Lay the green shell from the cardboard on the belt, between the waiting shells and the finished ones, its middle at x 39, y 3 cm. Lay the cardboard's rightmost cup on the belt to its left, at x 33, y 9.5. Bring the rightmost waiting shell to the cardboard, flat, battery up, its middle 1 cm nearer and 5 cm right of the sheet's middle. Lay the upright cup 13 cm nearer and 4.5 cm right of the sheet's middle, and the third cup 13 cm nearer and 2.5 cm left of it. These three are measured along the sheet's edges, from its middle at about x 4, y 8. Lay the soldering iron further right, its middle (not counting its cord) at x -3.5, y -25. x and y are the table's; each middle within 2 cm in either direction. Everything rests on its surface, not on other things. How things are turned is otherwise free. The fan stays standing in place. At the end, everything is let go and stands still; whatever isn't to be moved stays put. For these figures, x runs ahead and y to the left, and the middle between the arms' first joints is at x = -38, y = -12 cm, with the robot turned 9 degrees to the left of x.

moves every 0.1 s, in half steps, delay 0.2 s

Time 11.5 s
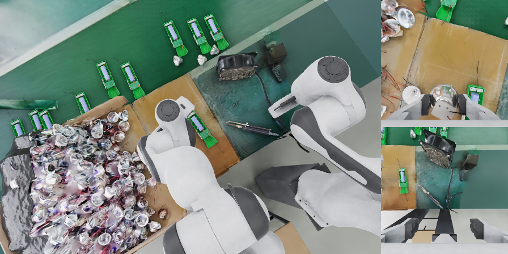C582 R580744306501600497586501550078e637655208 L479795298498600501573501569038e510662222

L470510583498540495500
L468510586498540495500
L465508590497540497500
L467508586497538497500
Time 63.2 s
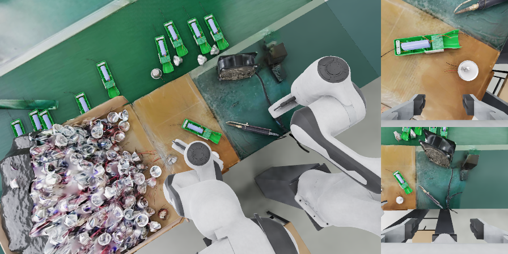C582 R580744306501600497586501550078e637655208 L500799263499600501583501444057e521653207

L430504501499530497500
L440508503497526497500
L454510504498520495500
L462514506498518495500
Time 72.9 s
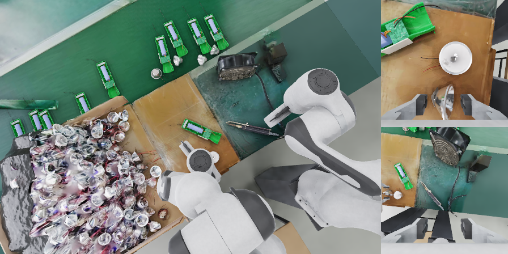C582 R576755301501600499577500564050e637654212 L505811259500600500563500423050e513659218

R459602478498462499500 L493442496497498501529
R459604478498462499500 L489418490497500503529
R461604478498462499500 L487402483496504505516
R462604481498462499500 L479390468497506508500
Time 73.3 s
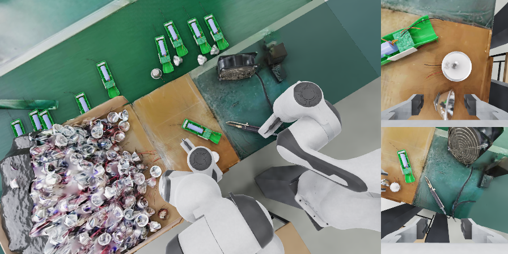C582 R571767298500600500564500577050e632651221 L507807262503600501565499424079e516657214

R466604482498462499500 L473386455495506509500e692452384
R466606482498462499500 L472382452495506509500e694468378
R475582487497472497500 L476408458497506508500
R479582488497472497500 L475416462499504508500
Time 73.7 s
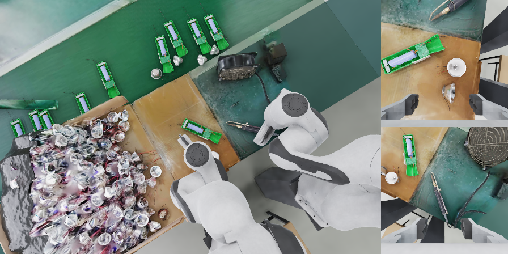C582 R567780295499600501549499587050e624649232 L504793263504600501565498424078e530651202

R480578491498472499500 L476430464
R479574495500472500500 L476440464
R480572495498474499500 L479446468
R482562496499480497500 L486458474
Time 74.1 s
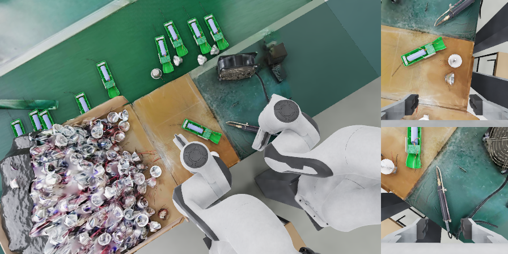C582 R565790293499600501538500593050e614649242 L500782261499600500565501424078e544650192

R483554501498482499500 L491464478
R482546502498486499500 L493470483
R484540503500486500500 L495474484
R486536504500488500500 L495476484
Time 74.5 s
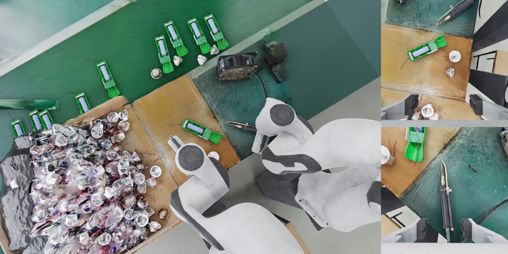C582 R565797292500600500530500595050e607651249 L496776259498600500565501424078e549650187

R487536502500488500500 L497476484
R487534502498488499500 L495478484
R487536502498488499500 L495476484
R486530504500490500500 L498482482
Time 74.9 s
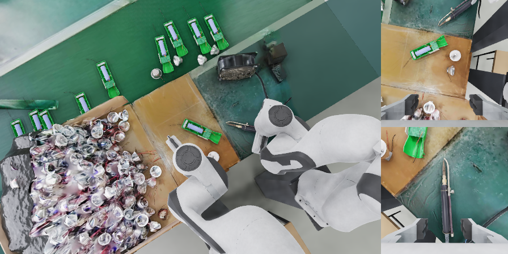C582 R565800292500600500526500597050e604652253 L495774259499600500565501424078e551650185

R488526504500494500500 L499486483
R490520505 L502490482
R490516505 L504492482
R490514505 L504494482
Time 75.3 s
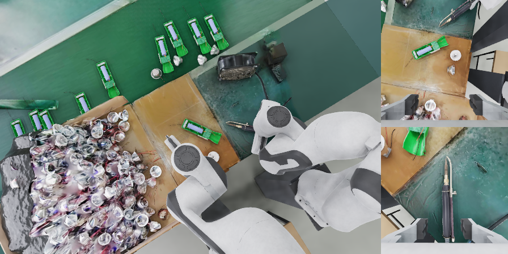C582 R564802292500600500524500597050e601653255 L494773259499600500565501424078e552650184

R492514506 L503494484
R492514504 L501494485
R495512502 L498494487
R497508501 L498498489
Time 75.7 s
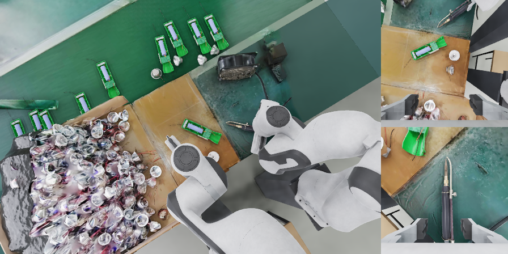C582 R563803292500600500523500597050e600654256 L495772258500600500564500423078e553651184

L499502491
L500504494
R502496501 L501506498
R502494501 L502504501
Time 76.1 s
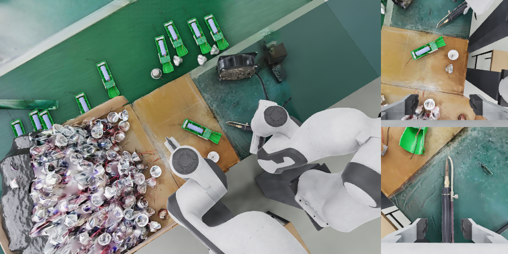C582 R563804292500600500522500598050e599655258 L495771257500600500564500423078e555651183

R502494501
R502494501 L501502504
R502494501
R502494501
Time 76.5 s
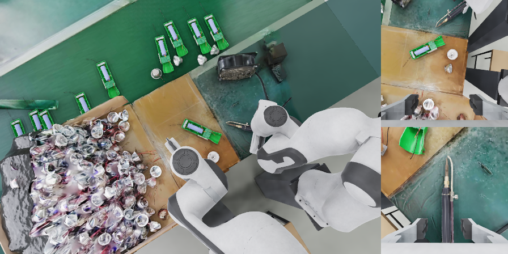C582 R563804292500600500522500598050e598655258 L495772257500600500563500423078e555651183

R503494499
R501494498
R501494498
R501494498
R501494498
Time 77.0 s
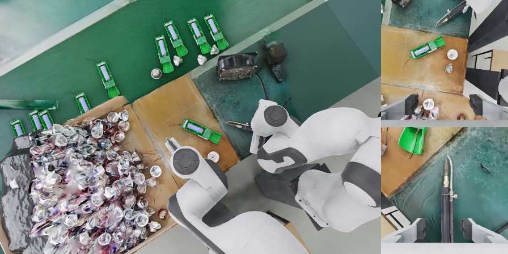C582 R563804292500600500522500598050e599655258 L495771257500600500563500423078e555651183

R503496499
R503496499
R503498499
R503498497
R503500497
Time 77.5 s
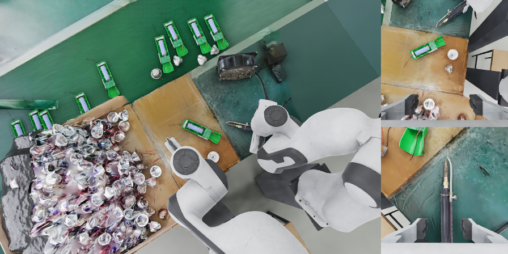C582 R562804293500600500522500598050e599655258 L495771257500600500563500423078e555651183

R503500497
R503500497
hold
hold
R499510502
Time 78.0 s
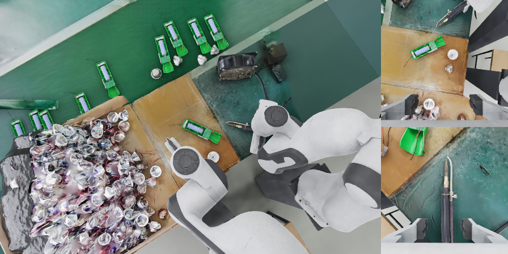C582 R563804292500600500522500598050e599655257 L495772257500600500563500423078e555651183

R498522506
R497538508
R496556507
R496566507
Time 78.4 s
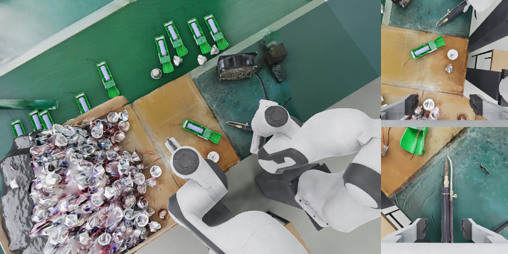C582 R563804293500600500522500598050e598655259 L495772257500600500563500423078e555651183

R494572504
R494562506
R489550509
R487538513
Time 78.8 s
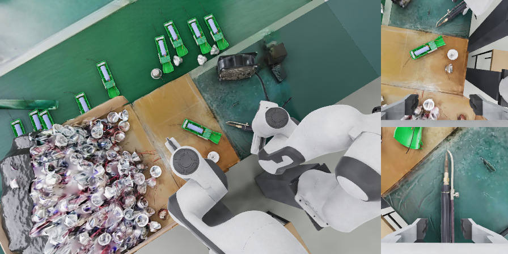C582 R564808292500600500522500598050e595657261 L495772257500600500563500423078e554651183

R485530512
R488526511
R489526509
R492528506498500499495
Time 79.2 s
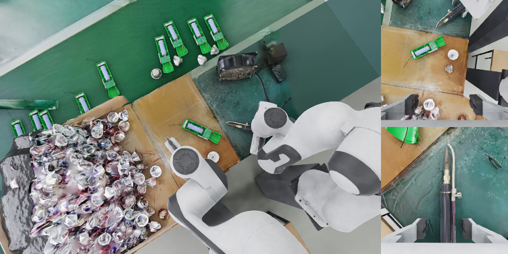C582 R563810293500600500522500598050e593659264 L495772257500600500564500423078e554651183

R497526501499500497495
R501522498497500497491
R503514497499500497491
R501504496498500499495
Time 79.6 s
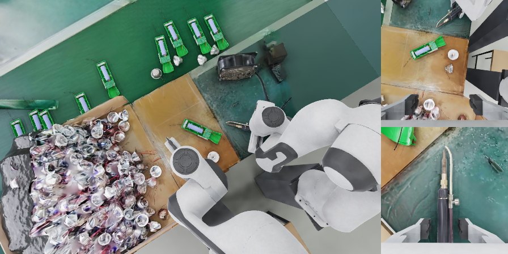C582 R562813294500600500522500598034e590661266 L495772257500600500564500423078e554651183

R501496498500502500491
R501492498500502500491
R500490500502502501491
R500490500502502501491
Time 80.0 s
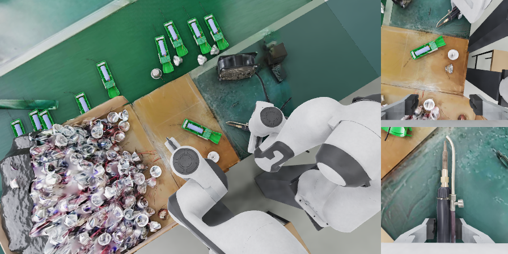C582 R562814293501600500522500598021e589662267 L495772257500600500564500423078e554651183

R500490500501502503495
R501490498499500502495
R501476498499502502495
R501462498500506500506
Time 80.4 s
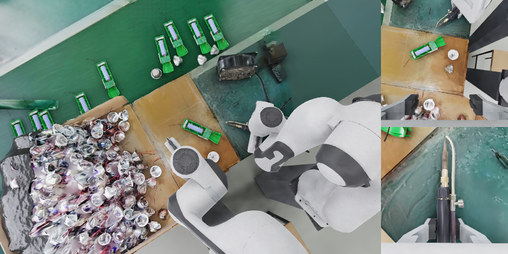C582 R562814294500600500522500598021e589662267 L495772257500600500564500423078e554651183

R506448500500520500500
R513438498500532500500
R528438499500542500500
R542444502498548499500
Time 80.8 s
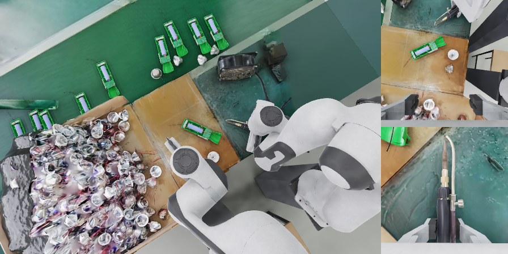C582 R562810295500600501532499595021e593659264 L495772257500600500564500423078e554651183

R552458503498550499500
R556470504498550499500
R558484505498550499500
R558494505497550501500
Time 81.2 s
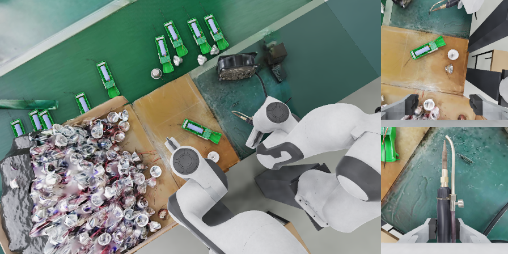C582 R566805297500600501551499586021e597656260 L495772257500600500564500423078e554651183

R548506502497548501500
R539514503497542501500
R529518501497536501500
R520524498498526499500
